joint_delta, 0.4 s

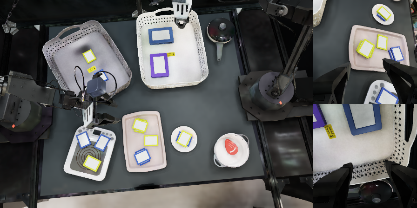R joints -45 17 -1 -2 74 -34, 309 -165 110, -2 -2 -100, 98 -18 -1, 52. L joints -7 -16 56 16 2 -37, -42 105 116, -10 -76 -64, -94 -14 31, 54. Camera -232 -28 833, 28 -1 -96, -8 -100 -1

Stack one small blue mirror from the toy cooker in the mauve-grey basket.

R498265758502471686501 L431562377442751312500
